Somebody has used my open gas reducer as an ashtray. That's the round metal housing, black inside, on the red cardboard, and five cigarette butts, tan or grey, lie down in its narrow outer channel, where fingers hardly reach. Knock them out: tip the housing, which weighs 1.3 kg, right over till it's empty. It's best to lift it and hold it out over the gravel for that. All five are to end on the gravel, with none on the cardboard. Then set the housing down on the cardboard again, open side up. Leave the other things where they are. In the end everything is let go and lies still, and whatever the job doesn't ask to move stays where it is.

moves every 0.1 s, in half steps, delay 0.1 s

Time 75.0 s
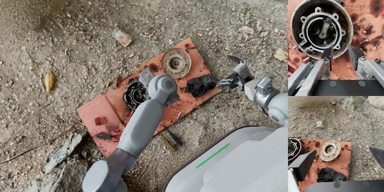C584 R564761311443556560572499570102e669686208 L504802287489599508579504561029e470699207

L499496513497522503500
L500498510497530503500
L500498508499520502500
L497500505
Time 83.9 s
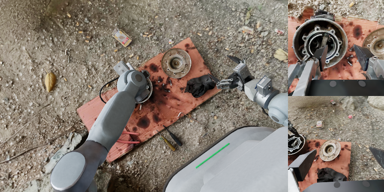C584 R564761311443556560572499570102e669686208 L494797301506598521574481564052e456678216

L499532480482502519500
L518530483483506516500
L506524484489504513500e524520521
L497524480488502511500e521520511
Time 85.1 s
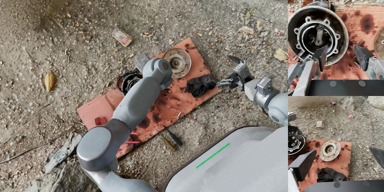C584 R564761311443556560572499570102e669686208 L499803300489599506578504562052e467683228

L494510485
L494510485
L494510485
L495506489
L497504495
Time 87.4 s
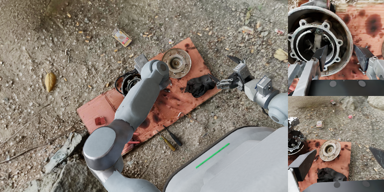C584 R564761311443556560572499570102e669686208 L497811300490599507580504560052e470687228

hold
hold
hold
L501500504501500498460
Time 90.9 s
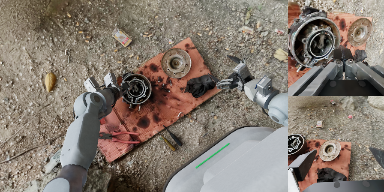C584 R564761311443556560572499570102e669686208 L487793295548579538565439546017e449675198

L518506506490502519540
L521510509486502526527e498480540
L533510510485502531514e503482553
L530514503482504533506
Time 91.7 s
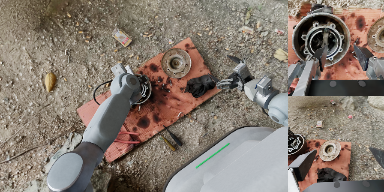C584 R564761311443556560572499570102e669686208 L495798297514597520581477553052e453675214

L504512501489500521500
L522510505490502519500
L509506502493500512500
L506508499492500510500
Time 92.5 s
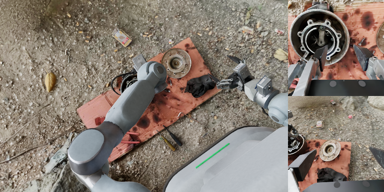C584 R564761311443556560572499570102e669686208 L498801298490599507584504554052e463678227

L499504496
L497502497e500508492
Le500508492
hold
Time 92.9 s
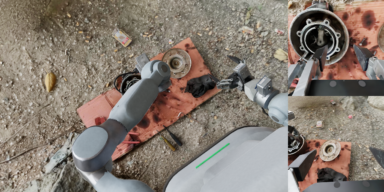C584 R564761311443556560572499570102e669686208 L498802298490599506584505554052e464679228

hold
hold
L497510503
L497522503
L499530504
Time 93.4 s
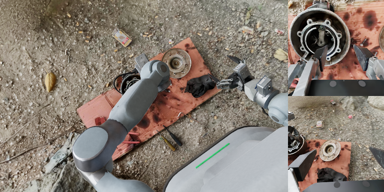C584 R564761311443556560572499570102e669686208 L497804298490599506583505555052e465681229

L500530500
L500526500
L500516500e510520491
L502514501e510520491
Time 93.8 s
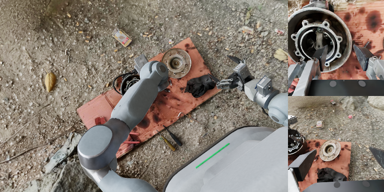C584 R564761311443556560572499570102e669686208 L496808299490599506584505554052e467683229

L502514500
L500516500
L502516501
L502514501
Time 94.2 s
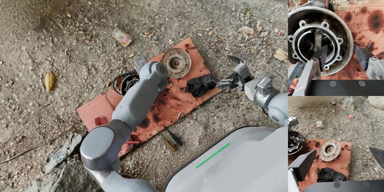C584 R564761311443556560572499570102e669686208 L496811299490599506583505555052e468685228

L502508500
L504504499
L504502499
L504502499
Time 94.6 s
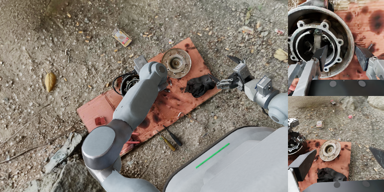C584 R564761311443556560572499570102e669686208 L496812299490599506583505555052e469686228

L504502501
L504502501
L504500501
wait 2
L502500501500500500460
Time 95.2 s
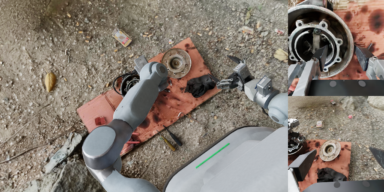C584 R564761311443556560572499570102e669686208 L496812299490599506584505555052e469686228

L504500501500500500460
L502498501500500500460
L500498500500500500461
L500498500500500500461
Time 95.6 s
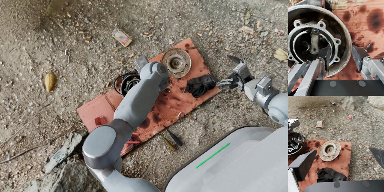C584 R564761311443556560572499570102e669686208 L497812299490599506584505554040e470686228

L500498500500500500461
hold
Le502508491
L498498500e499508488
L498496500501498498490
L496494499504500493490
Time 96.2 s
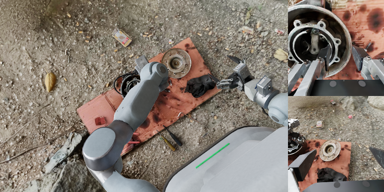C584 R564761311443556560572499570102e669686208 L497812298491599506584504554040e469687227

L494492501506500490490
L492488500509502485490
L489486499510502483490
L487484499512502483490
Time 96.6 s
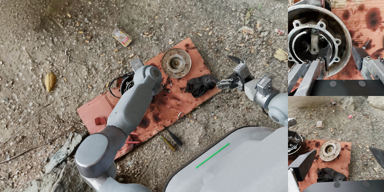C584 R564761311443556560572499570102e669686208 L496809298502599512584491553040e463684220

L487486499512502483490
L485486498512502481490
L483484498512500481490
L481484497510500481490
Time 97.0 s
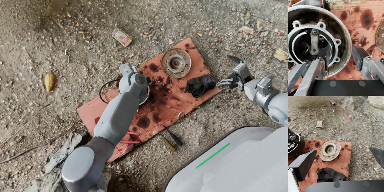C584 R564761311443556560572499570102e669686208 L495807297515597519583477551040e457682213

L481486497510500481490
L479486497512500481490
L477486498512498481490e479480474
L477486498510496483490e481478482
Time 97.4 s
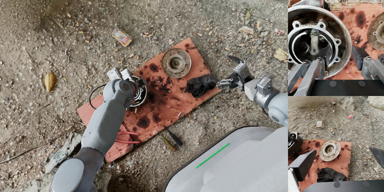C584 R564761311443556560572499570102e669686208 L492803296531591527578459548040e453679207

L475488498509498485490
L479492497505498488490
L482494500504498493490
L486498501
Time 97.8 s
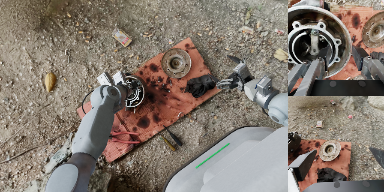C584 R564761311443556560572499570102e669686208 L490801295538587531574452547040e451676205

L488500501e497492503
L490500500e497492505
L490500502
L490500502
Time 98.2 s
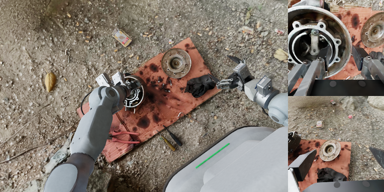C584 R564761311443556560572499570102e669686208 L490801295538587531573451547040e451676205

L490500502
L490500502
L492500502
L492500502
L492500502
L494502501
L496502499
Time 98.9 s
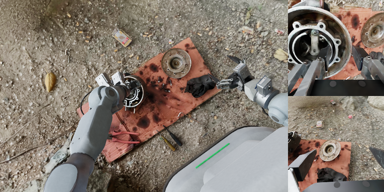C584 R564761311443556560572499570102e669686208 L489801295538587531573451547040e451676205

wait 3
L498500499
L496498499501498498490
L491494498504498493490
L489492499505496488490e494486500
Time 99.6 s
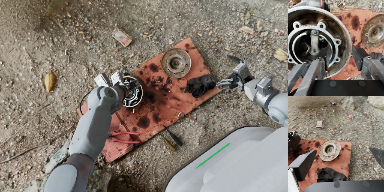C584 R564761311443556560572499570102e669686208 L488801295540585534571448547040e450675204

L487488497507494486490e491486498
L484486496508494484490
L481484497510492481490
L484484500510490481490
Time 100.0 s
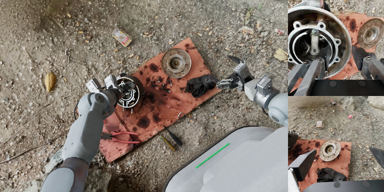C584 R564761311443556560572499570102e669686208 L483798294547578541563438547040e449674201

L487484499510488481490
L487484497512488481490
L486484495512488481490e497498488
L488486495512486481490e498500492
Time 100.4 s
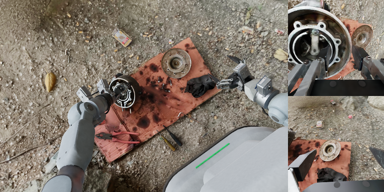C584 R564761311443556560572499570102e669686208 L478795294551569552550427546040e448675197

L488488493512488483490
L489490490512486483490
L489490490513486484490
L491490488513486484490
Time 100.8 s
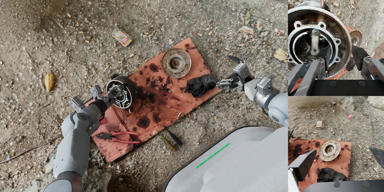C584 R564761311443556560572499570102e669686208 L474793292552558562539419543040e449677193

L493490487513486484490
L492488485515486484490
L494486485515486484490
L494484485515486484490
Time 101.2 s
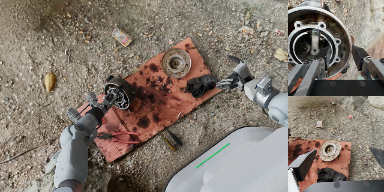C584 R564761311443556560572499570102e669686208 L470792290550549572529413539040e450679189

L496478484515486486490
L497472486517486485490
L500468494515490486490e501502487
L502464501513492486490e500500494
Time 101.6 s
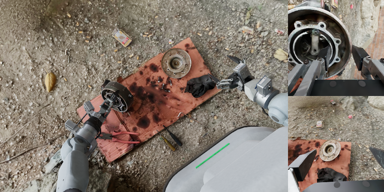C584 R564761311443556560572499570102e669686208 L467790284546540579521408534040e451681184

L507464511512494489490
L508464516512494491490
L514468521510496491490
L514468523508498492490
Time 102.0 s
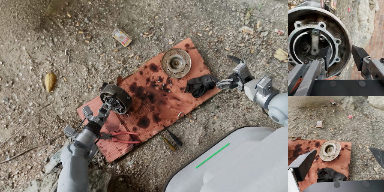C584 R564761311443556560572499570102e669686208 L467789282545538581519407532040e451681183

L512470524508498492490
L512470524508498492490
L510470524508498492490
L512470524508498492490
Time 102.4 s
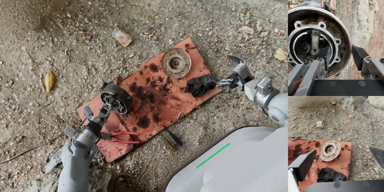C584 R564761311443556560572499570102e669686208 L467788283545536582517407531040e451681183

L511478518505500495490
L506488509
L500492506
L499496504
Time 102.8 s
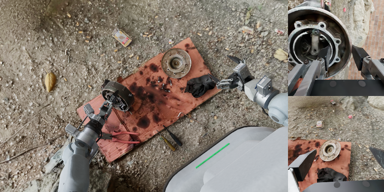C584 R564761311443556560572499570102e669686208 L468786285546534582516406530040e451681183

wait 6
L499498502
L495496505500496500490
L487490514500492500490
L484486518500490500490
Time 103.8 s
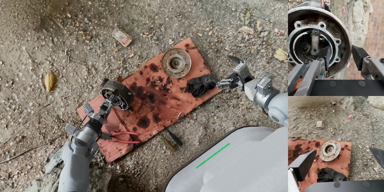C584 R564761311443556560572499570102e669686208 L467785287543533584515406530040e451681182

L478480526500486500490
L471476534502484500490
L465468542502480500490
L460466547502478500490
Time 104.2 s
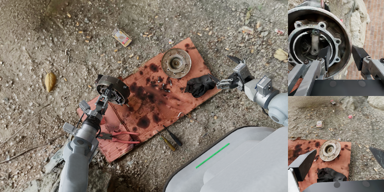C584 R564761311443556560572499570102e669686208 L461780293533533589511406531040e450679181

L477474531502486500490
L478476534502486500490
L469478541500480500490
L466474539500482502490e506508484
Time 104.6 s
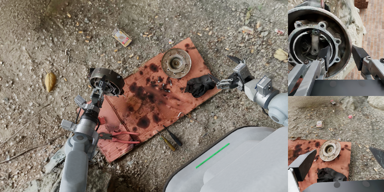C584 R564761311443556560572499570102e669686208 L454776301520532593506405531040e449678179

L467470543502482501490e508512484
L464472546504478499490
L470480538501482498490
L473476542502484500490
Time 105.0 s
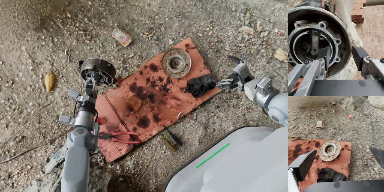C584 R564761311443556560572499570102e669686208 L445770310505530595501405530040e451681178

L466474548502480501490e516526498
L466472546504482501490e519530495
L466468546508482500490
L464476546504480501490
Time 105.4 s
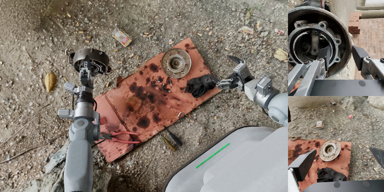C584 R564761311443556560572499570102e669686208 L437765319492527596497404527040e453685180

L467478541502482501490
L464472544504484501490e525534510
L457468552507482502490e533544517
L457470544509480502490
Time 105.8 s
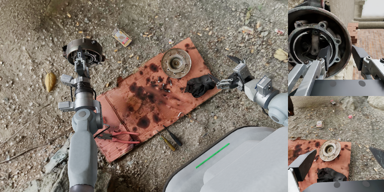C584 R564761311443556560572499570102e669686208 L430760329479523595494403523040e457690184

L461472541507482502490
L459472543507480502490
L465470542507484502490e530532530
L468454537512484507490e535534524
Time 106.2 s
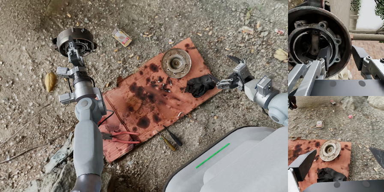C584 R564761311443556560572499570102e669686208 L423755337466518592493402517040e462695190

L466450527517480510490
L474450519520482514490
L485444516524486515490
L491444513524490515490
